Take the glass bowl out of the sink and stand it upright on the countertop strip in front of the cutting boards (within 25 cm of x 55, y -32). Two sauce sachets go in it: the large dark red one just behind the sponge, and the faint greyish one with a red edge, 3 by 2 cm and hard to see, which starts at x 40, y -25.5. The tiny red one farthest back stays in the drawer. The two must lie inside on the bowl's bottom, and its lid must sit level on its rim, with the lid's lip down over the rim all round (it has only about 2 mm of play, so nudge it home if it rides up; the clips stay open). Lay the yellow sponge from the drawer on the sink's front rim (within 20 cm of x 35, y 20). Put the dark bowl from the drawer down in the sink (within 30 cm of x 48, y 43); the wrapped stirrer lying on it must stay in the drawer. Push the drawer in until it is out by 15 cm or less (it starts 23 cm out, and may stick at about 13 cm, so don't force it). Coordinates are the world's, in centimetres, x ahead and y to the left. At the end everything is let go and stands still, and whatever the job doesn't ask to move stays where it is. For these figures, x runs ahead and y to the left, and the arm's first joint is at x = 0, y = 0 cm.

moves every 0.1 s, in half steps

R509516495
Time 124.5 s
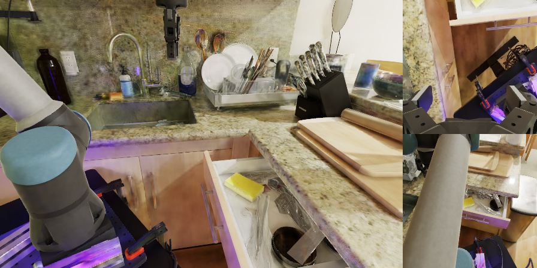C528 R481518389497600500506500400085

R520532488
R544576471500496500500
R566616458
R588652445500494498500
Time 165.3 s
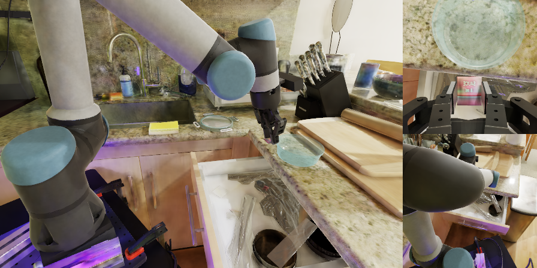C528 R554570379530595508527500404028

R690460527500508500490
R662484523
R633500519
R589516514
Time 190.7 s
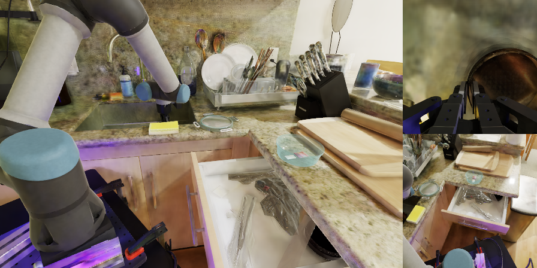C528 R451622488498600503540504408007

R496506501
R496504501
R496502501
R496500501
R496500501
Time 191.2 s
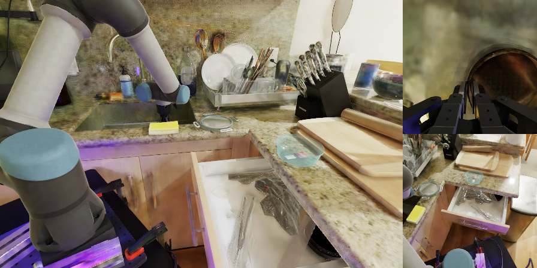C528 R451623488498600503540504409007

hold
hold
hold
hold
hold
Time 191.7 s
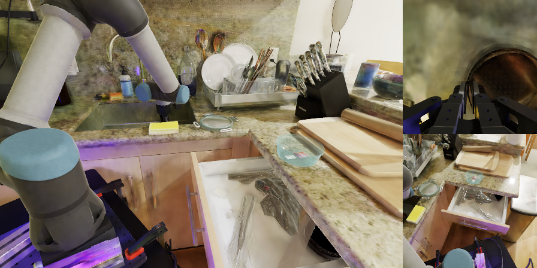C528 R451623489498600503540504409007

R500500500500500500540
R500500500500500500540
R500480500500500500540
R500462500500500500540
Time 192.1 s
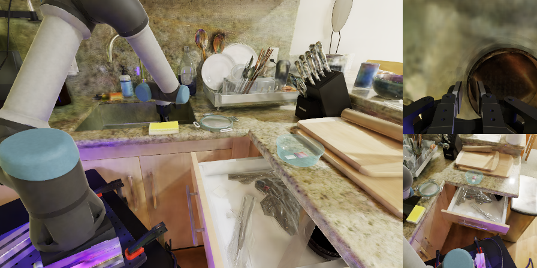C528 R451622489498600503540504409026

R509416489498502500540
R519376480498502500537
R545354449498502500524
R571342420498502498523
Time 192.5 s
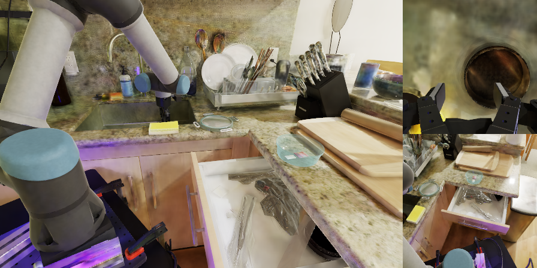C528 R453611486498600503540503408063

R597352388498502498513
R615366362
R629384345498504498500
R636396334
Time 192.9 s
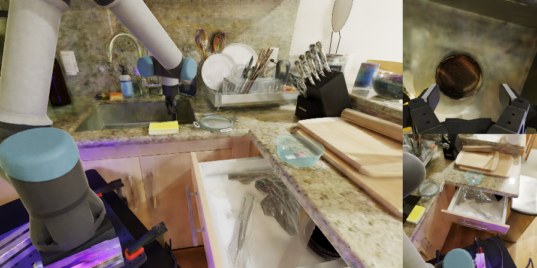C528 R465594472499600502539502408070

R639406328496504498500
R642412325496504498500
R634422334496504499500
R625430343
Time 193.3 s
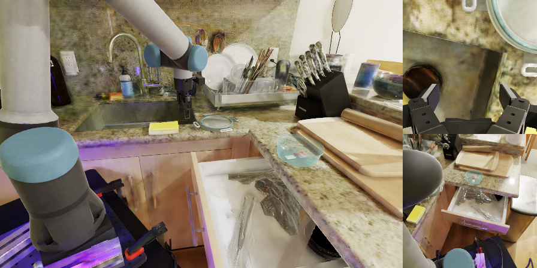C528 R482583453500600501538501407070

R602450370
R580468393
R554492426
R532512454
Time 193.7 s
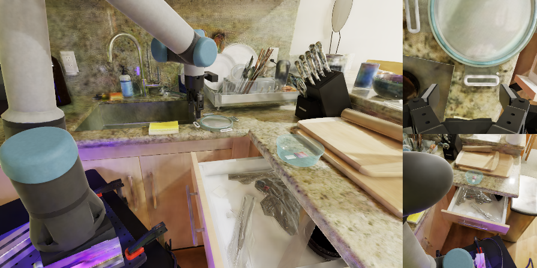C528 R493579440499600500537500407070

R518516472
R508514485
R503510490
R501506492
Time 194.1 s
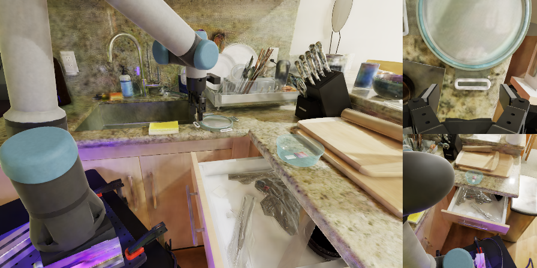C528 R494580438499600500537501407070

R501504494
R501504494
R501502496
hold
hold
